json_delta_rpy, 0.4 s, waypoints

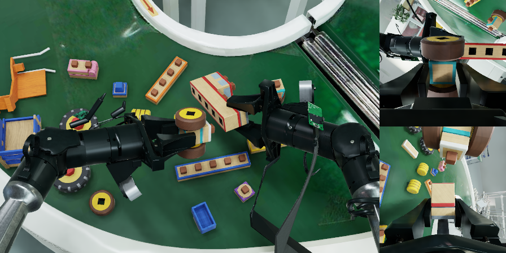R 443 29 194, 33 85 -41, 44 25 86, 31. L 366 96 237, 45 -86 -25, 68 51 -53, 31. Camera 10 22 1019, 42 9 -90, 20 -98 0

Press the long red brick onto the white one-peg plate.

{"right": {"position": {"x": -14.7, "y": 9.6, "z": 20.0}, "rotation": {"roll": 7.0, "pitch": 3.9, "yaw": 3.7}, "grip": 0.00}, "left": {"position": {"x": 1.2, "y": 0.5, "z": 2.1}, "rotation": {"roll": 0.3, "pitch": -0.8, "yaw": 0.0}, "grip": 0.00}}
